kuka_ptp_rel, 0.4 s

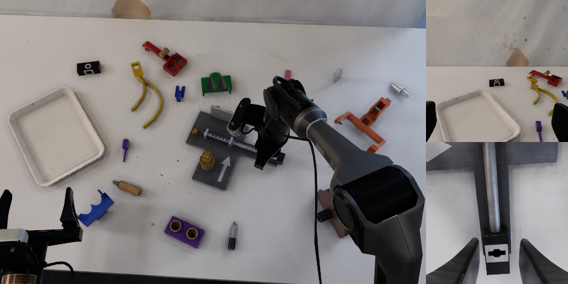R joints 21 122 -90 1 61 -43, 378 -106 56, 2 1 -100, 93 -37 2, 33. L joints 3 -2 0 2 12 0, 183 317 219, 99 12 -11, 11 -99 -7, 100. Camera -1 -14 873, 43 4 -90, 6 -100 -2

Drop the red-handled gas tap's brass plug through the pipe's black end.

R: PTP_REL {A1 -1.34, A2 1.23, A3 -2.90, A4 -1.30, A5 0.36, A6 15.54}
R: GRIP(47.6)
